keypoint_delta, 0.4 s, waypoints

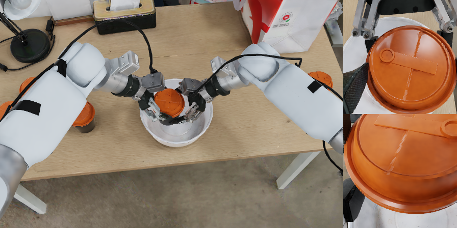R -6 850 436, -76 64 -11, -14 0 99, 75. L -5 809 437, 64 76 9, 13 0 -99, 86. Camera 1004, 0 89 45, 100 0 0

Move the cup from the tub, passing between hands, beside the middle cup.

R501499499503500478498500524 L500501500495499540506500459
